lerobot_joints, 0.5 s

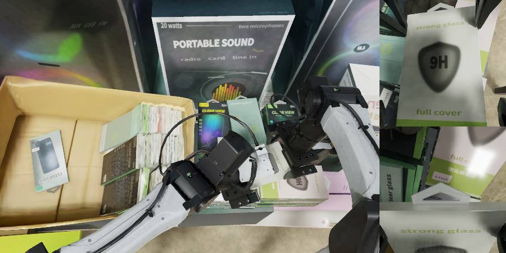R joints -6 98 84 -81 -12 69, 289 -222 876, -7 22 -97, -97 -26 1, 96. L joints -52 90 70 -28 7 24, 252 -122 909, 32 -60 -74, -94 -27 -19, 98. Camera 48 23 1537, 47 -3 -88, -5 -100 0
{"right_j1.pos": -5.8, "right_j2.pos": 98.3, "right_j3.pos": 84.1, "right_j4.pos": -81.3, "right_j5.pos": -12.5, "right_j6.pos": 68.6, "right_grip.pos": 98, "left_j1.pos": -51.7, "left_j2.pos": 90.0, "left_j3.pos": 69.5, "left_j4.pos": -27.5, "left_j5.pos": 6.8, "left_j6.pos": 23.8, "left_grip.pos": 100}

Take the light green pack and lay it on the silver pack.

{"right_j1.pos": -5.8, "right_j2.pos": 98.3, "right_j3.pos": 84.1, "right_j4.pos": -81.3, "right_j5.pos": -12.5, "right_j6.pos": 68.6, "right_grip.pos": 85, "left_j1.pos": -53.2, "left_j2.pos": 94.2, "left_j3.pos": 67.4, "left_j4.pos": -22.5, "left_j5.pos": 6.4, "left_j6.pos": 23.0, "left_grip.pos": 100}
